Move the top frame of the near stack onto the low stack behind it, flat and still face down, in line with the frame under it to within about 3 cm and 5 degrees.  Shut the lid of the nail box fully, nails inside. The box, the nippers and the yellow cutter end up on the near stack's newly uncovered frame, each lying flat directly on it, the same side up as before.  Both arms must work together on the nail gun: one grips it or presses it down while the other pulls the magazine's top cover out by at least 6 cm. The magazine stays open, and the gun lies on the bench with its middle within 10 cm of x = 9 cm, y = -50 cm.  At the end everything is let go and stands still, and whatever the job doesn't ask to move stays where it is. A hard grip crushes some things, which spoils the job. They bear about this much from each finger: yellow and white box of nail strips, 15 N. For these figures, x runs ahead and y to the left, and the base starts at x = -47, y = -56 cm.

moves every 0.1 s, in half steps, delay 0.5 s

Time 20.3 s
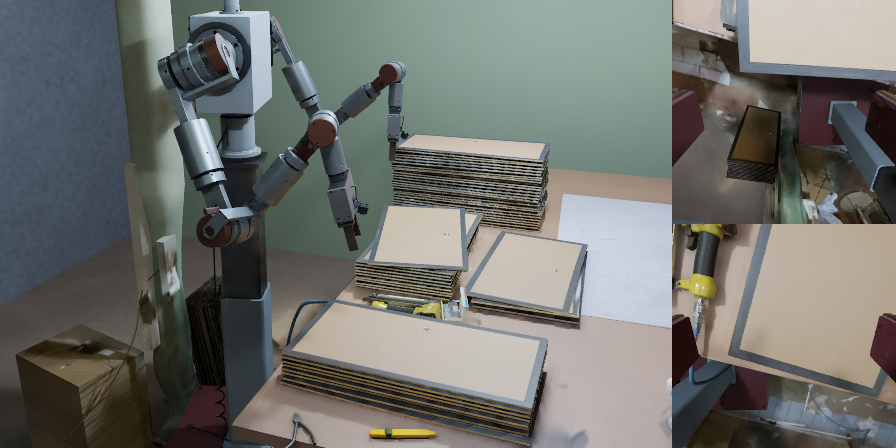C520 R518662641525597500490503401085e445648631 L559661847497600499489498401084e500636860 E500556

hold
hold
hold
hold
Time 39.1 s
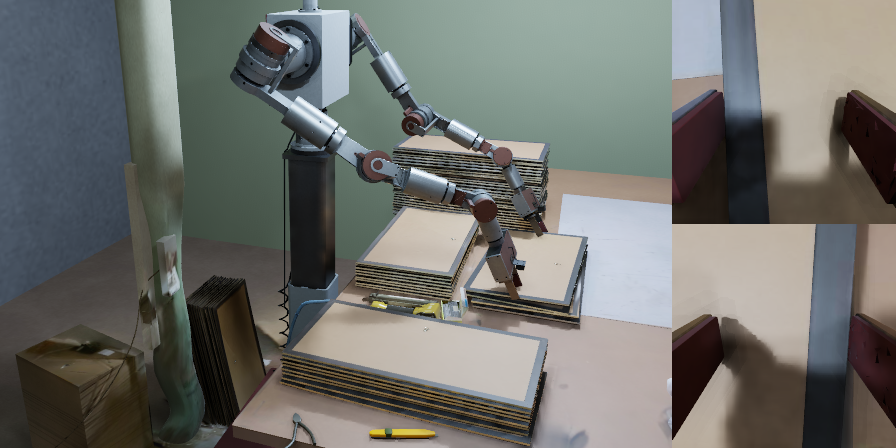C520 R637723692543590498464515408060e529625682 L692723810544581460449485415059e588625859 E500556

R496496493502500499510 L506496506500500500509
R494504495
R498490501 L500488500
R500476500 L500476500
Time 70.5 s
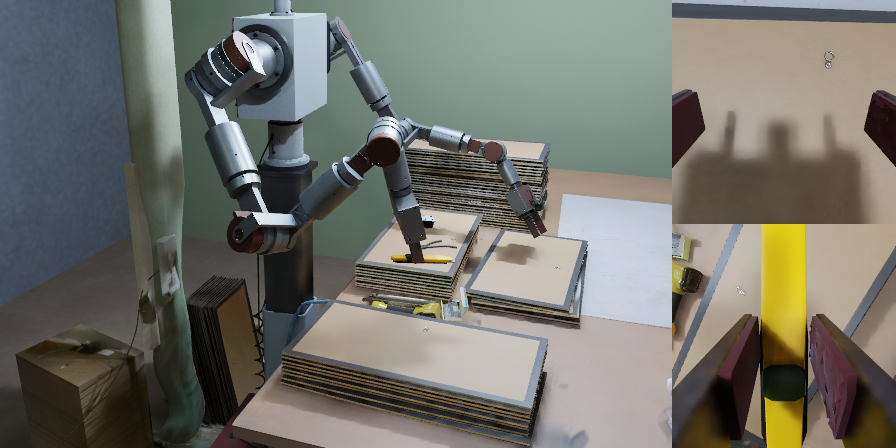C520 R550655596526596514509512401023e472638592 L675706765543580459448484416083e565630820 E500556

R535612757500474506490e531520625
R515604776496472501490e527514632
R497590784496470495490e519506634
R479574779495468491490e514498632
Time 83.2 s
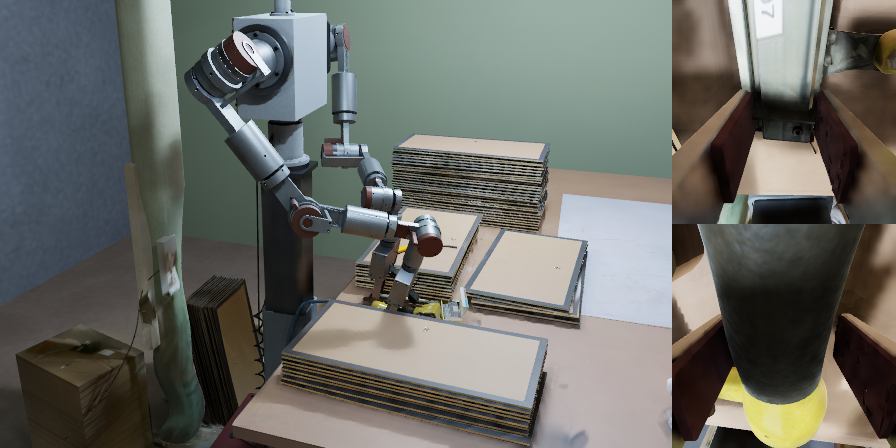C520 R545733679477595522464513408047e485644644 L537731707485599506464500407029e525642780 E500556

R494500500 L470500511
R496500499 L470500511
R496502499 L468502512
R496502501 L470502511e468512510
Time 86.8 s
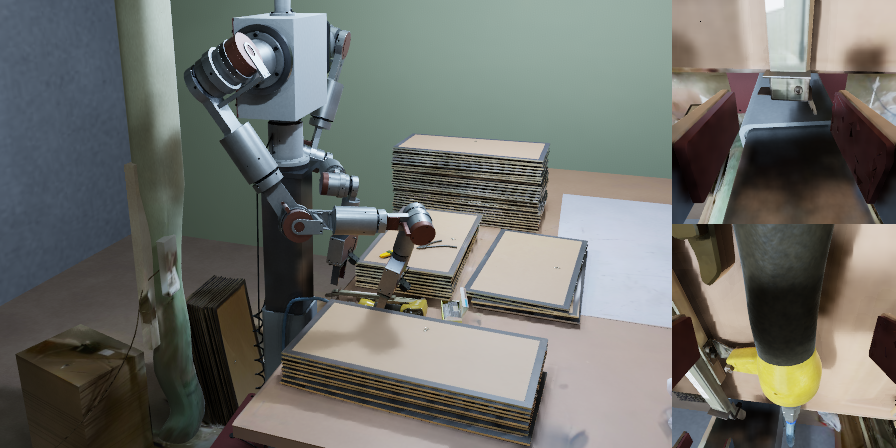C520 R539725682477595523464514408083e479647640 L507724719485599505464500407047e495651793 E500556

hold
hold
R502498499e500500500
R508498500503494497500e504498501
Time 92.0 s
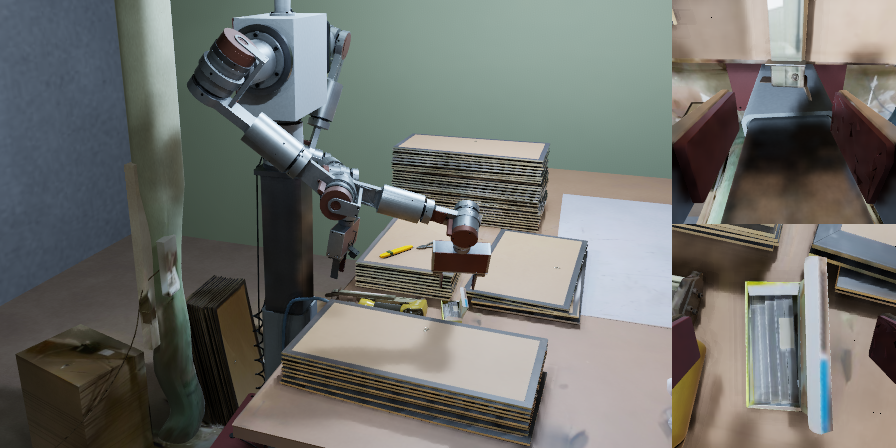C520 R591714683506589546599501487083e507628643 L507719719485599505465500406047e494651792 E500556

R500520500
R502520499
R500526500
R502526499
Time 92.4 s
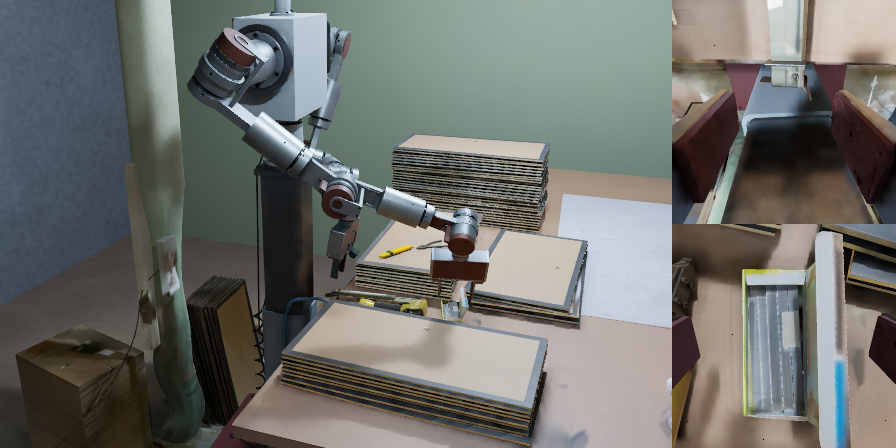C520 R590719683505589546599501487083e508627642 L507719719485599505465500406047e494651792 E500556

R503526501
R504524501
R504524499e531464505
R506516498e506494513
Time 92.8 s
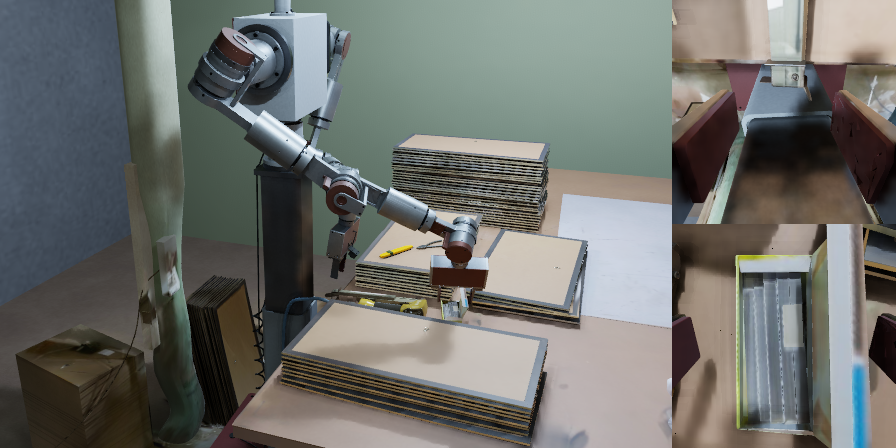C520 R590725683505589546599501487083e511624642 L507719719485599505465500406047e494651792 E500556

R502518499
R503522501
R498516501501500502495 L500504500
R494506502500502500495e463554489
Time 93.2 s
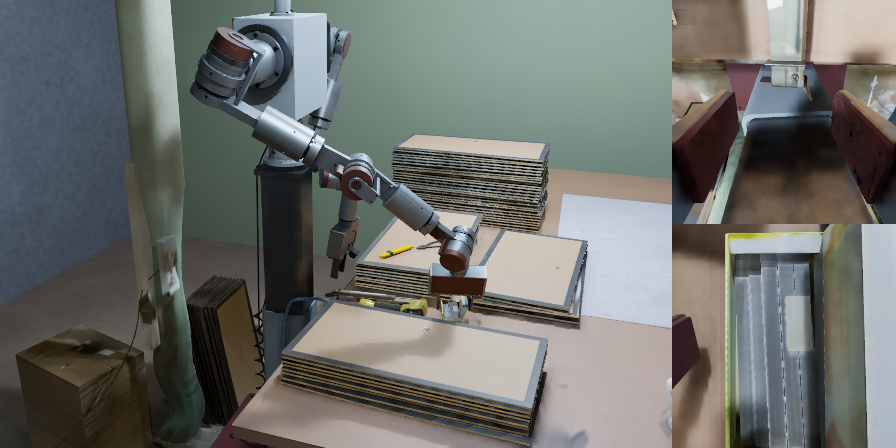C520 R590730683506589546599500487083e518616641 L507719719485599505465500406047e494651792 E500556

R492498502500502500495e454560487 L501490502
R480508504501498502495 L500490500
R491504499500498500495 L500494500
R498500501500500500495e493508498
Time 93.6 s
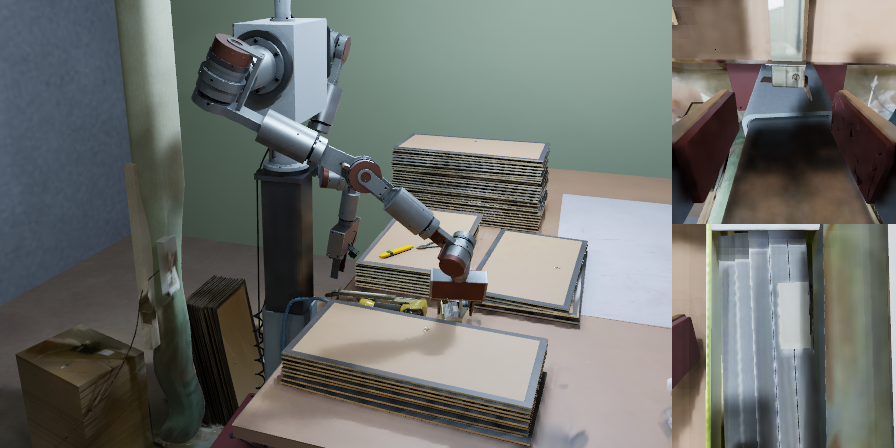C520 R590734683506589546599500487082e519619643 L507719719485599505465500407047e494654792 E500556

R500500500500500500495
R500498500500500500495
R500498500500500500495
R500498500500500500495
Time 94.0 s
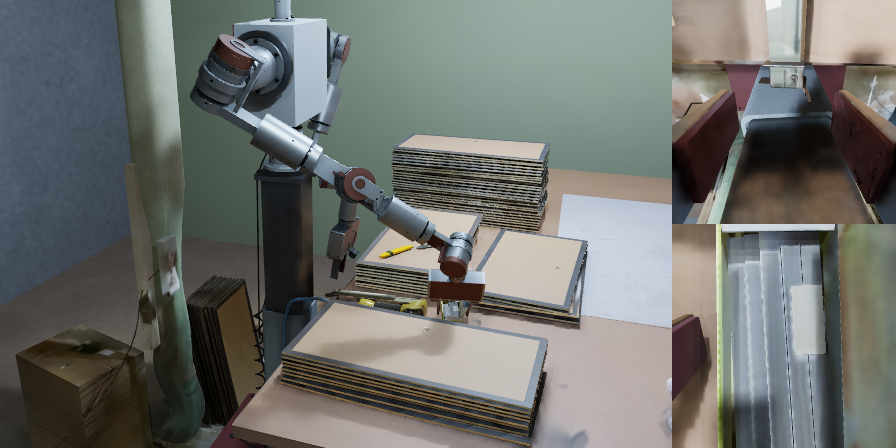C520 R590734684506589546599500486075e514626642 L507719718485599505465499406047e494654791 E500556

R500500500500500500495
R500500500500500500495
R500498500500500500495
R500498500500500500495
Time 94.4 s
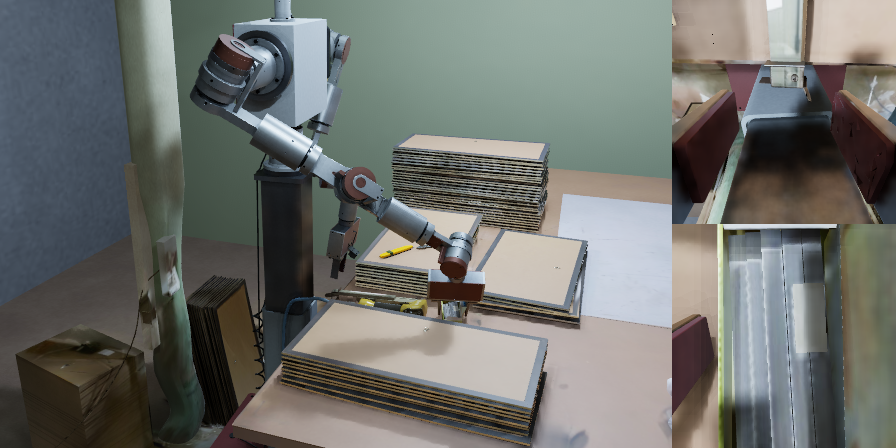C520 R589734684506589546599500486069e513627641 L507719719485599505465499406047e494654791 E500556

R500500500500500500495
R500500500500500500495
R500498500500500500495
R500500500500500500495
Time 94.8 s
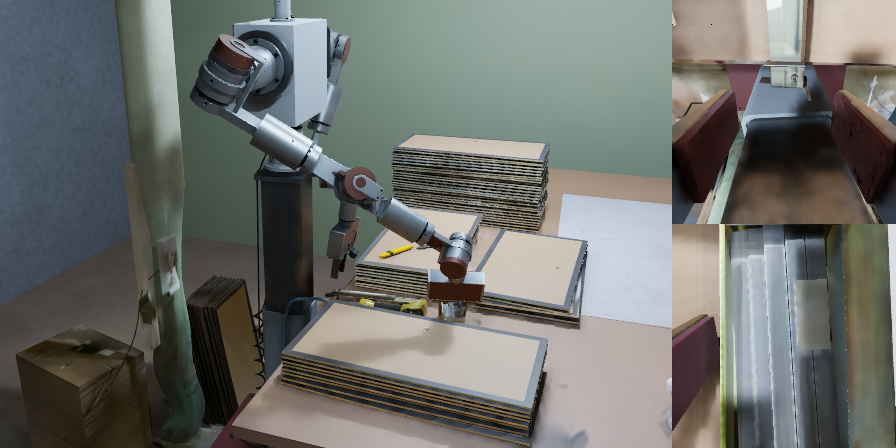C520 R589734683506589546599500487062e513627641 L507719719485599505465499406047e494654791 E500556

R500500500500500500495
hold
hold
hold
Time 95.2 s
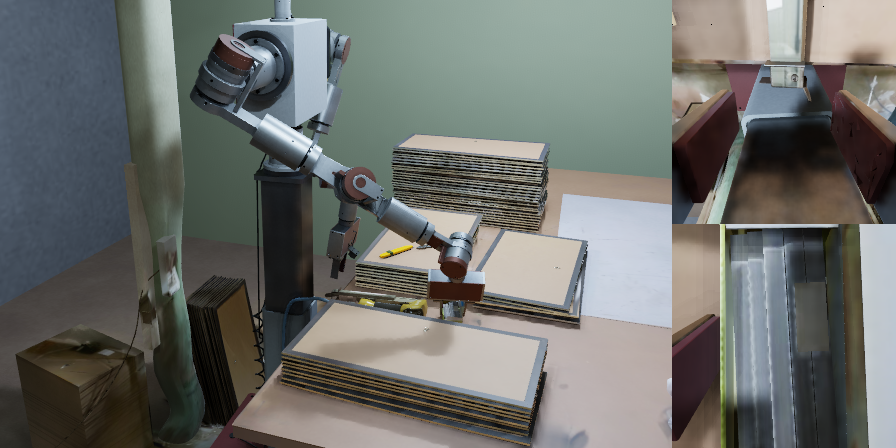C520 R589734684506589546599500487056e513627641 L507719719485599505465499406047e494654791 E500556

R500500500500500500507
hold
R500486500
R499474498
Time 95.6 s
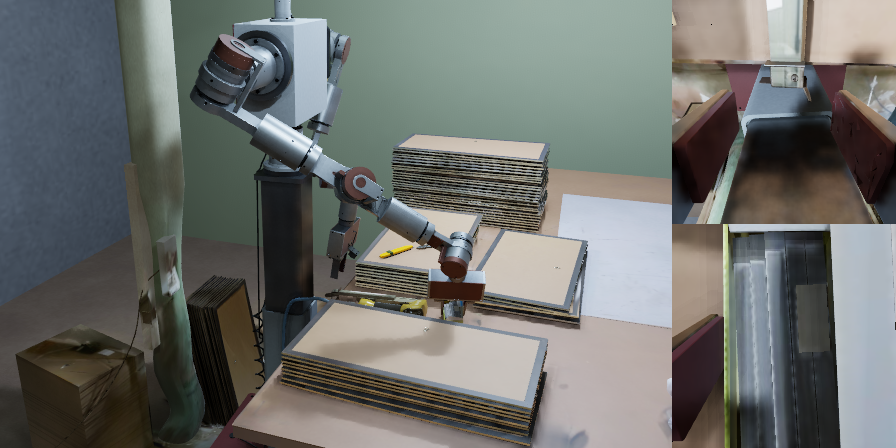C520 R589734684506588546599500486054e513627641 L507719719485599505465499406047e494654791 E500556

R499474496
R499474498e479520507
R500472500e481518512
R497474499
R498472501
R500472500
R500472500
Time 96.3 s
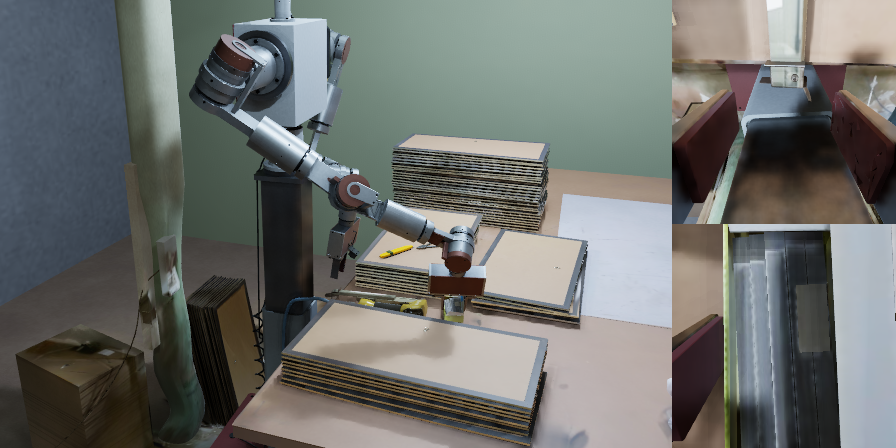C520 R590729683506589546599500487054e510631638 L507719719485599505465499406047e494654791 E500556

R500472500
R500472500
R498472501
R498470501
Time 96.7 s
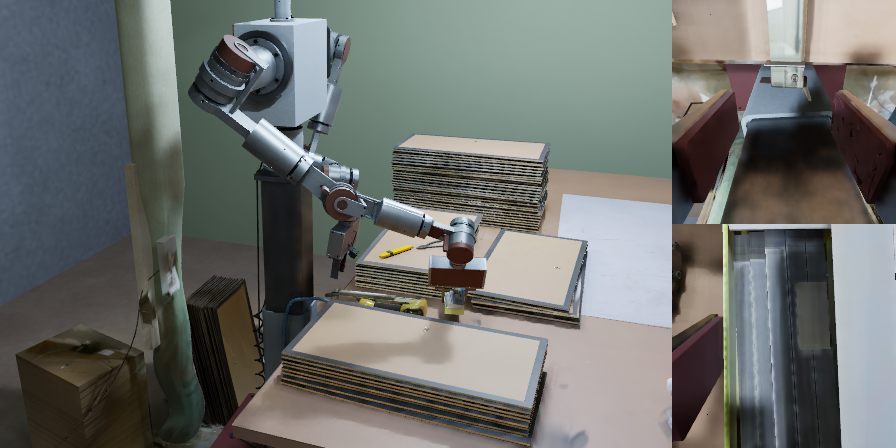C520 R589723683506589546599500487054e507633639 L507719719485599505465499406047e494654791 E500556

R500470500
R500484500
R500484500
R500476500
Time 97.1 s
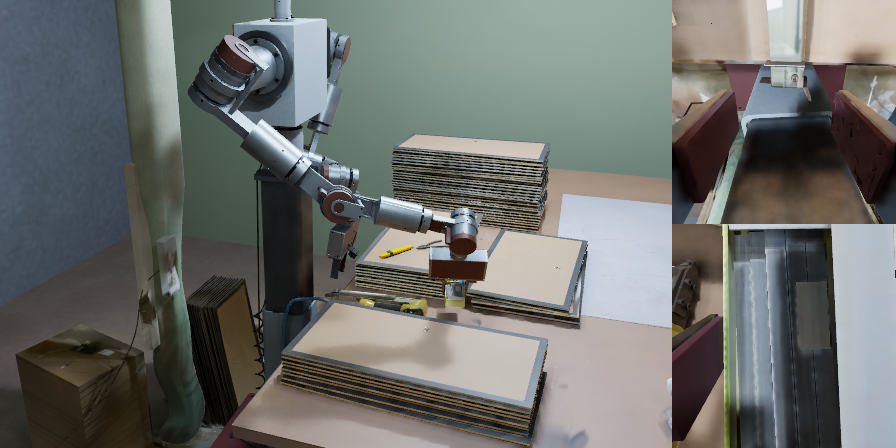C520 R589717683506589546599500487054e505635638 L507719719485599505465499406047e494654791 E500556

R500470500
R500470500
R501472502
R501472502
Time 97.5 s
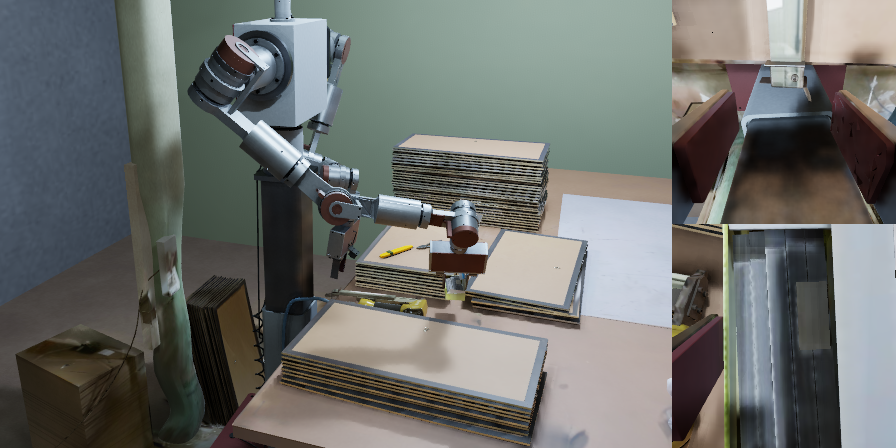C520 R589713683506589546599500487054e504635637 L507719719485599505465499406047e494654791 E500556

R500470500
R500482500
R500496500
hold
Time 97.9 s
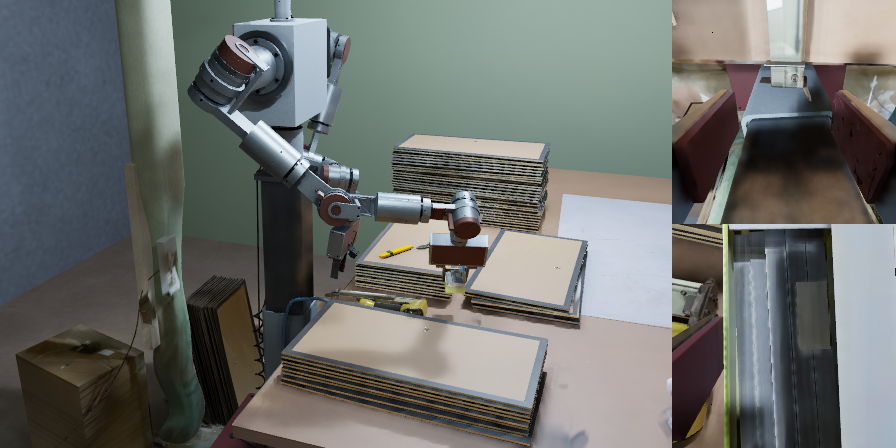C520 R589707683506589545599500487054e504636636 L507719719485599505465499406047e494654791 E500556

hold
hold
R500500508500502500500e499500504
R499506530499506503500e497502518
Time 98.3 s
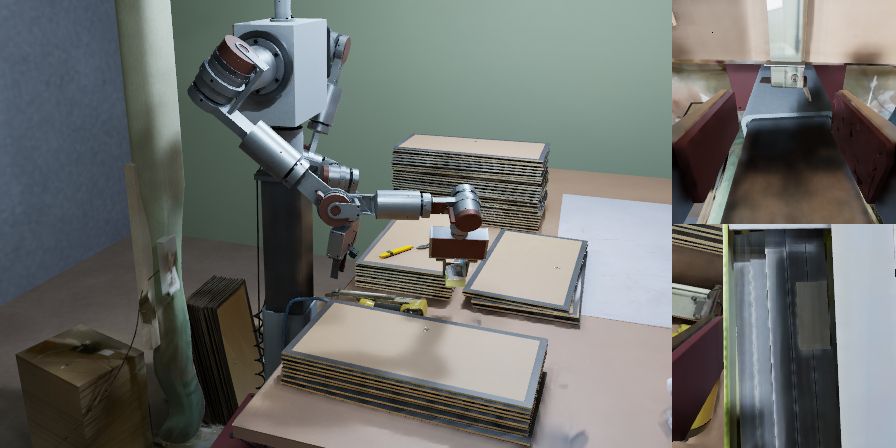C520 R589703683506589545599500487054e504636636 L507719719485599505465499406047e494654791 E500556

R494512556497512503500e494504533
R491514585496516501500e486508548
R487514605496520501500e483508560
R485508620496522501500e481506567
R485500626499522498500e480502569
R485492626501522497500e477502568
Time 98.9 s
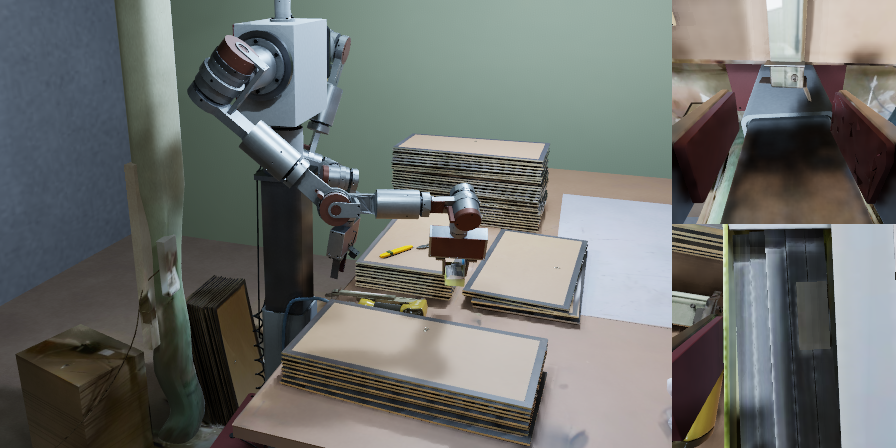C520 R589704687507589544598501482054e503636638 L507719719485599505465499406047e494654791 E500556

R483486619503520497500e478500563
R485480605505516494500e479498553
R487482579505512496500e483498539
R492488549503506497500e489498524
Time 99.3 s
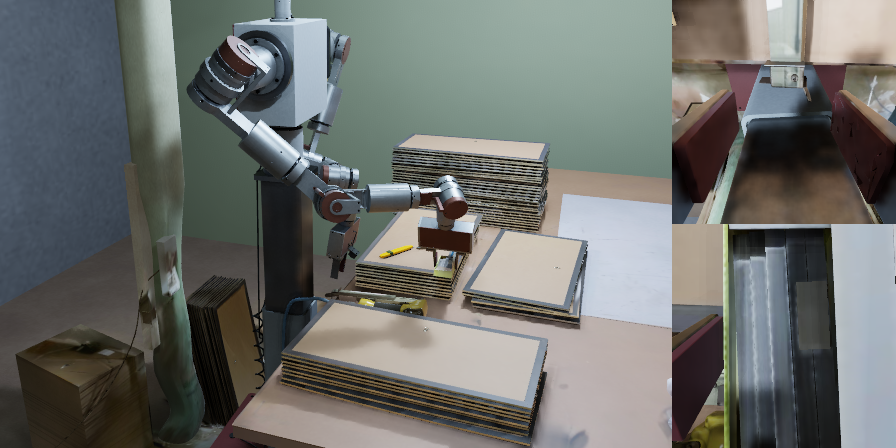C520 R587707709513591540594501466054e500638650 L507719719485599505465499406047e494654791 E500556

R498496520e495498510
R499498504
hold
hold
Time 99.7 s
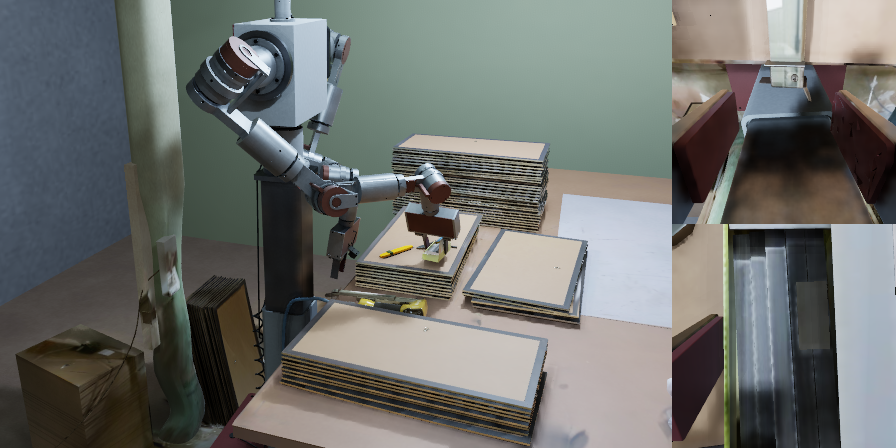C520 R583704731521589540588500453054e496638662 L507719719485599505465499406047e494654791 E500556

hold
hold
R500510500
R500520500
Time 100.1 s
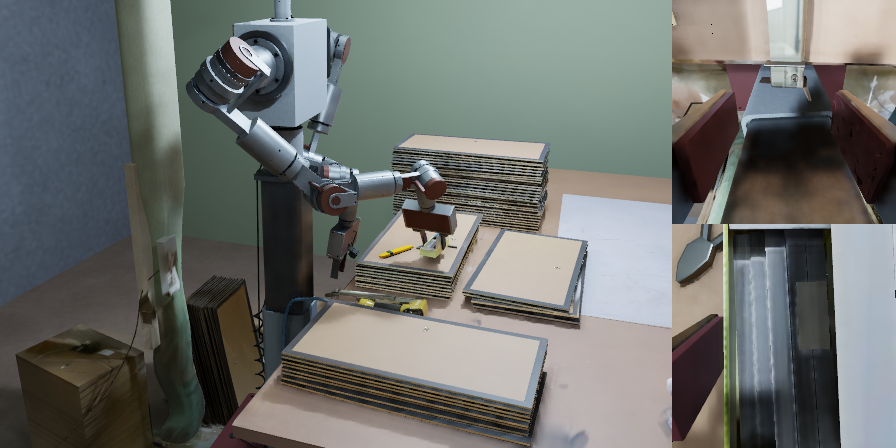C520 R583703735523589540587499451054e494638664 L507719719485599505465499406047e494654791 E500556

R500522500
R500522500e510500484
R500522500e511498482
R501522497
R500512500
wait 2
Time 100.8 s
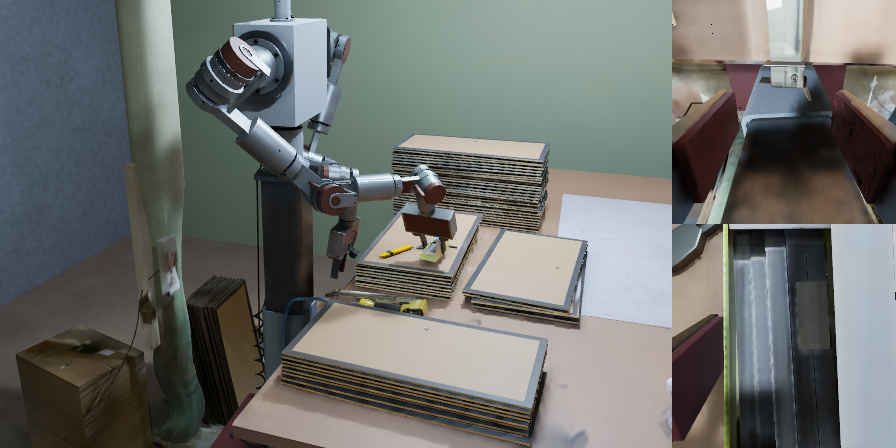C520 R583707736523589540587500451054e494638664 L507719719485599505465499406047e494654791 E500556

R502500499500500500514
R500500500500500500512
hold
hold
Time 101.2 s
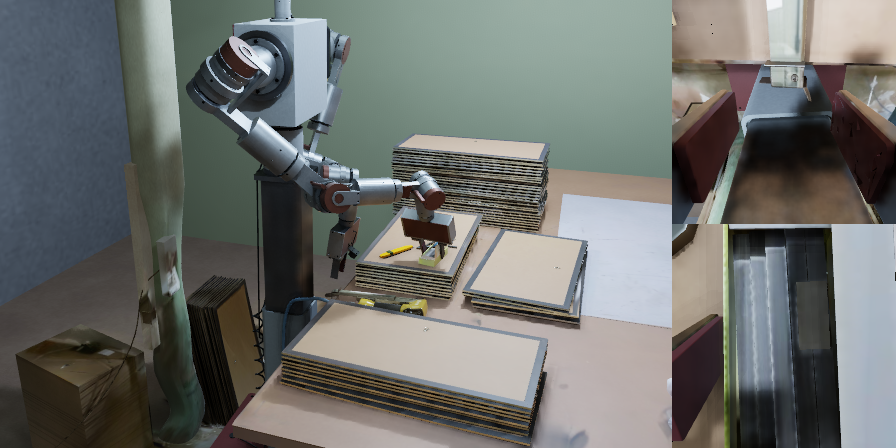C520 R583710736523589540587500451054e495638663 L507719719485599505465499406047e494654791 E500556

hold
hold
R500488500
R500476500
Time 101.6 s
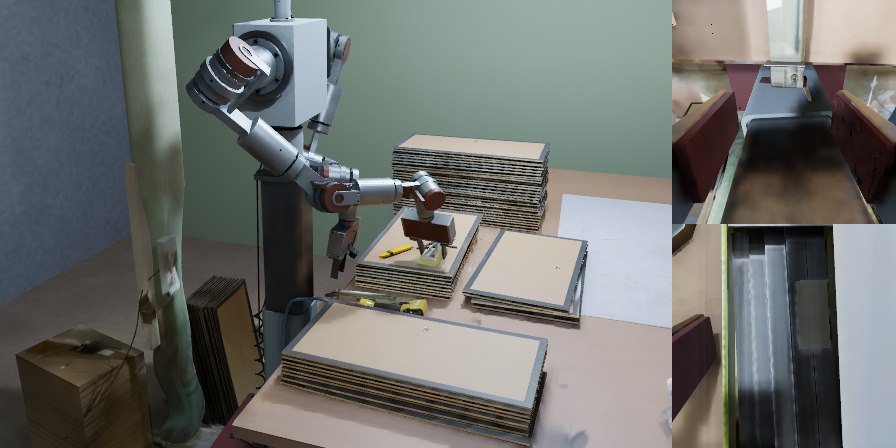C520 R583711736523589540587500451066e495638663 L507719719485599505465499406047e494654791 E500556

R500470500e513498481
R500472500e516496476
R503472497
R501472497
R500470500
R500482500
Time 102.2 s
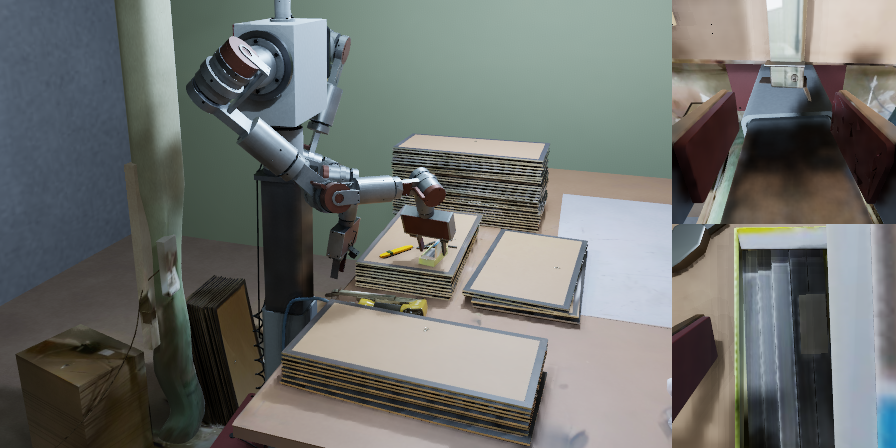C520 R582707736523588541587500451066e496638662 L507719719485599505465499406047e494654791 E500556

R502496499e510496486
Re510496486
hold
hold
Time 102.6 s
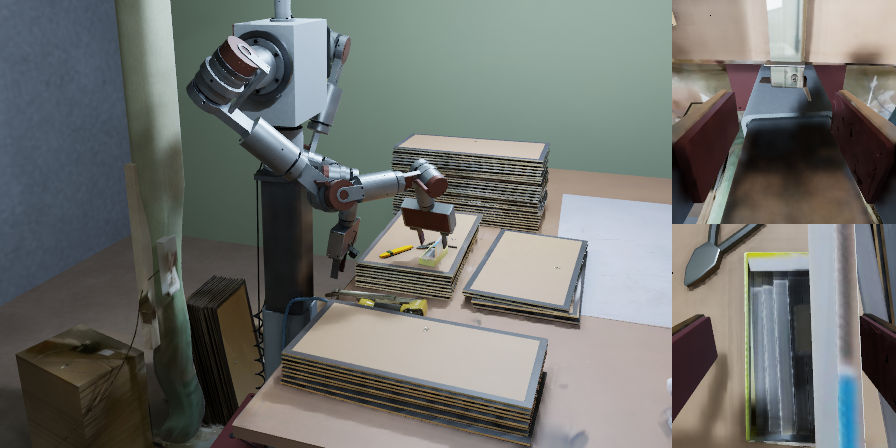C520 R582702736523589541587500451066e498637659 L507719719485599505465499406047e494654791 E500556

R489496505
R478494511
R485496507
R485502507
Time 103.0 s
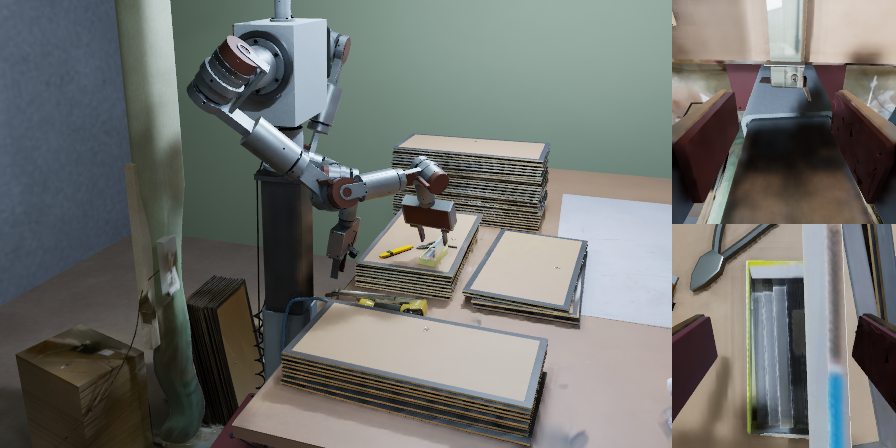C520 R583700736523589540587500451066e499637658 L507719719485599505465499406047e494654791 E500556

R478504511e500504485
R482504510e505502484
R485510507
R484514509
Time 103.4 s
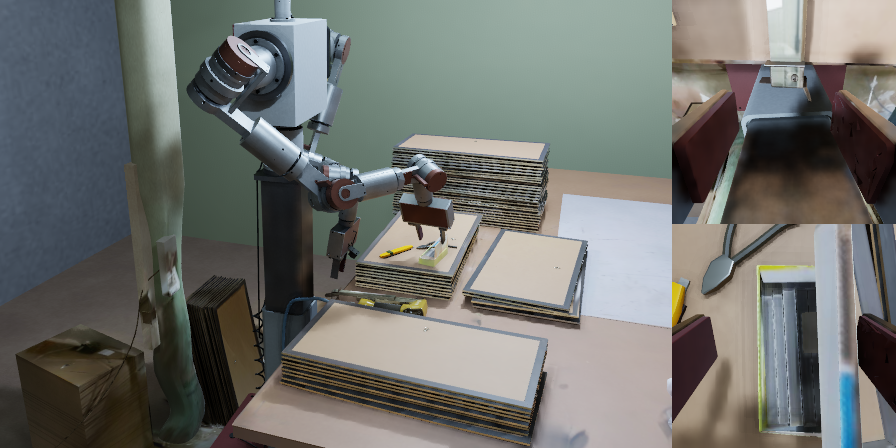C520 R581699737523588541587499451066e498638657 L507719719485599505465499406047e494654791 E500556

R487510506
R491512505
R491518505e505500490
R493518504e508498487
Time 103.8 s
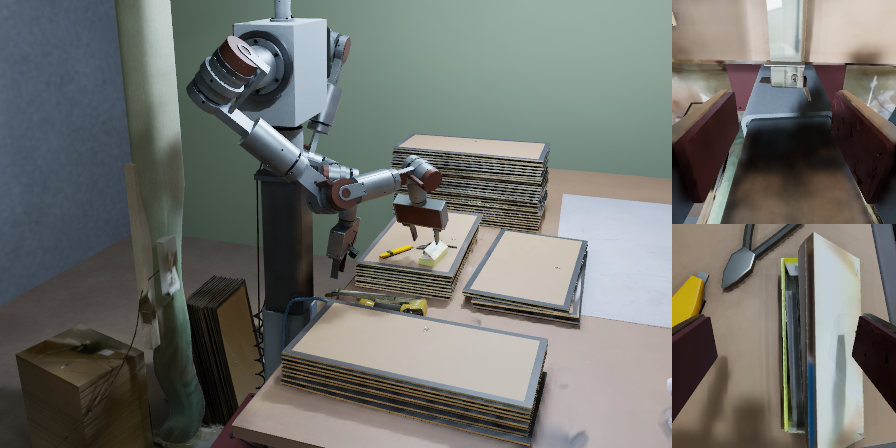C520 R577700739523589540587500451066e497639656 L507719719485599505465499406047e494654791 E500556

R498514501
R500508500
R500508500
R500506500
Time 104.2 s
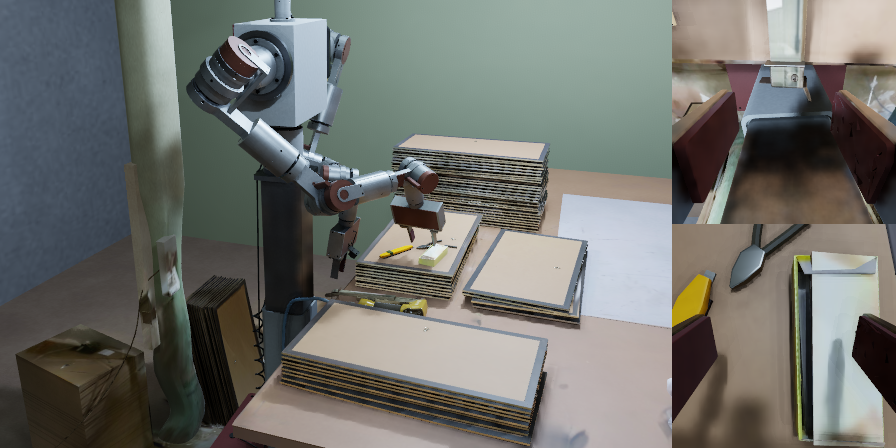C520 R574703741523588541587500451066e496640656 L507719719485599505465499406047e494654791 E500556

hold
hold
Re508496491
R499488498e511494488
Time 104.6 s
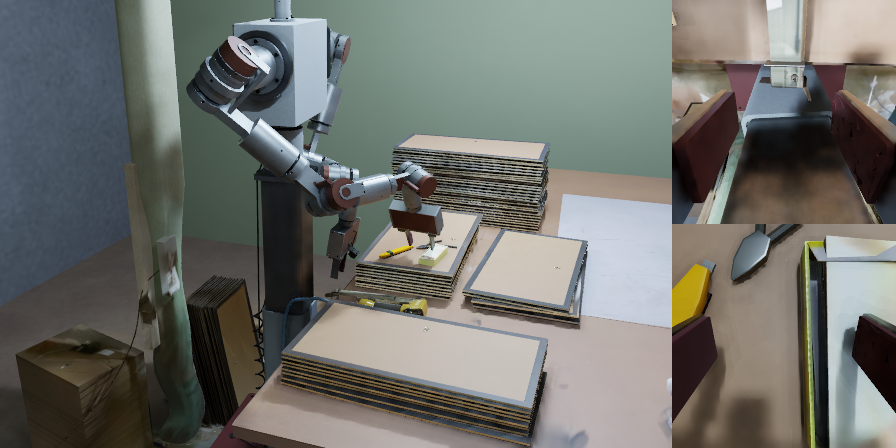C520 R574706741523589540587499451066e496640655 L507719719485599505465499406047e494654791 E500556

R503476497
R502478499
R502478499
R501474497
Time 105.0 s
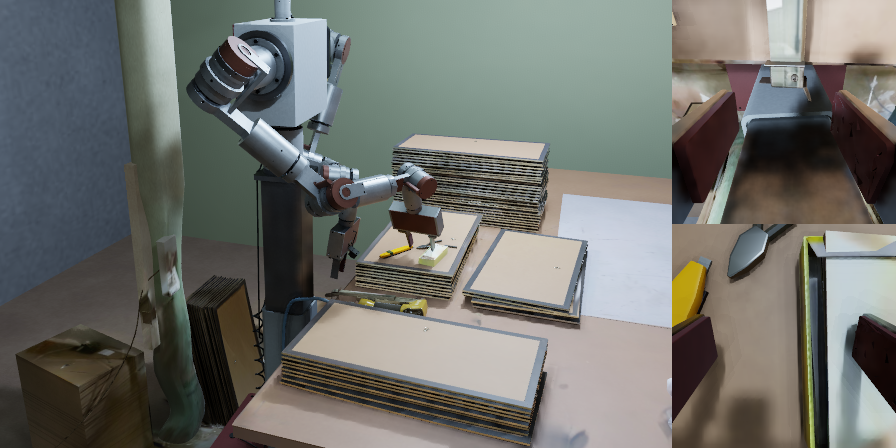C520 R574706741523589540587500451066e496640655 L507719719485599505465499406047e494654791 E500556

R503470497
R504472499
R502478499
R500488500
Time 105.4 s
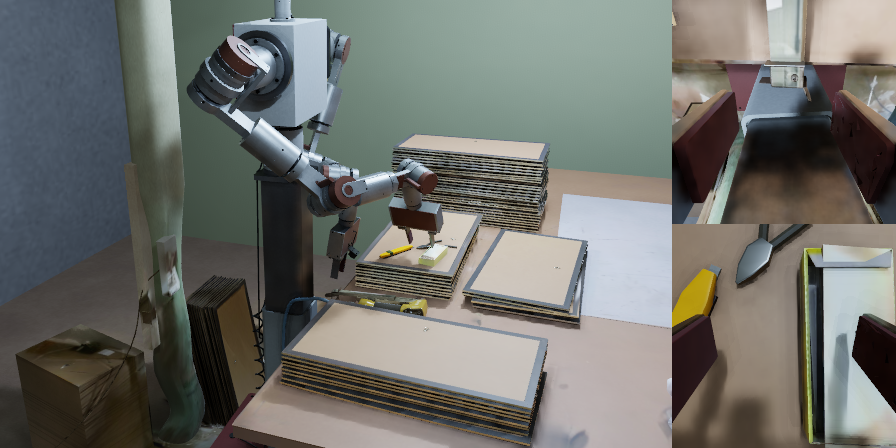C520 R574703741523589540587500451066e498639653 L507719719485599505465499406047e494654791 E500556

hold
hold
hold
hold
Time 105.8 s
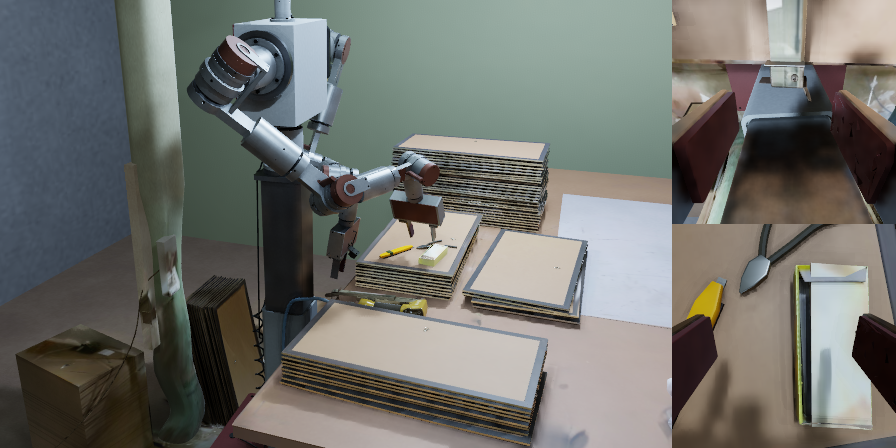C520 R574697741523589540587500451066e499638653 L507719719485599505465499406047e494654791 E500556

hold
hold
hold
hold
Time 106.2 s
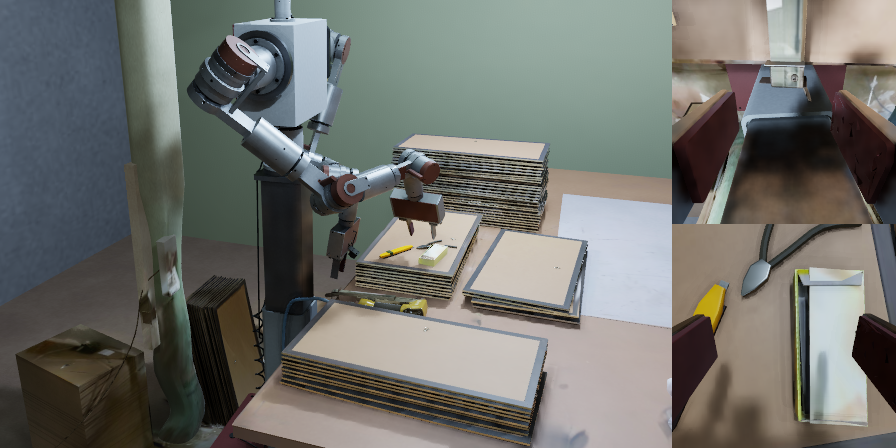C520 R575696741523589540587500451066e500638653 L507719719485599505465499406047e494654791 E500556

hold
hold
hold
hold
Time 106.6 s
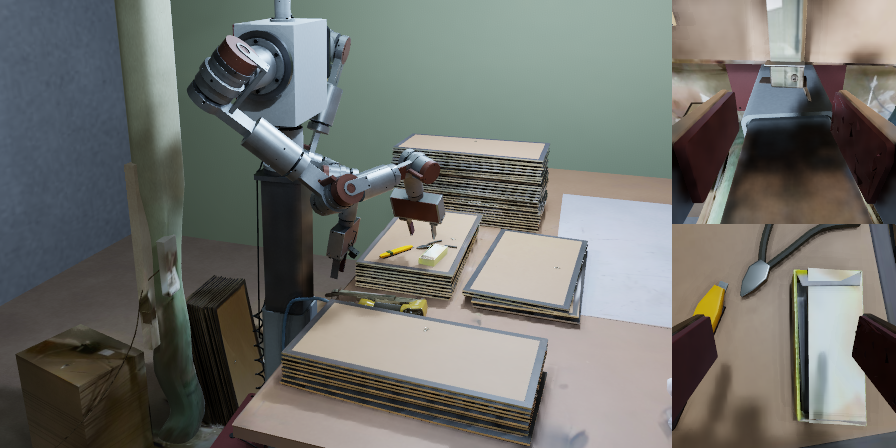C520 R575696741523589540587500451066e500638652 L507719719485599505465499406047e494654791 E500556

hold
hold
hold
hold
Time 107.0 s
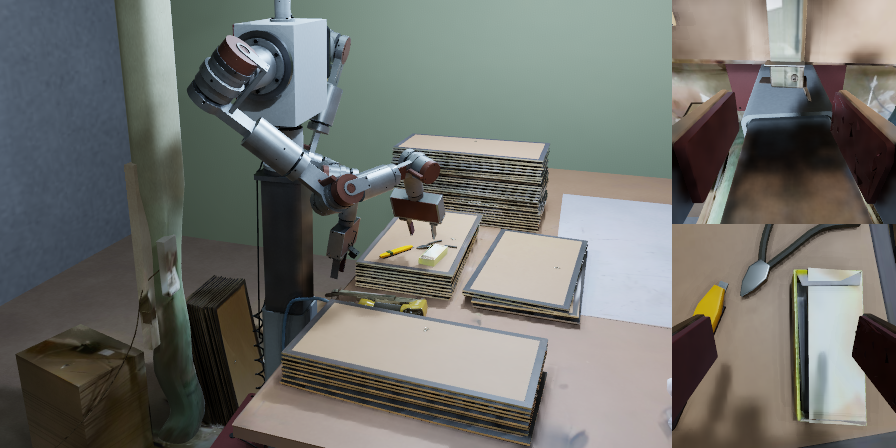C520 R575696741523589540587500451066e500638652 L507719719485599505465499406047e494654791 E500556

done
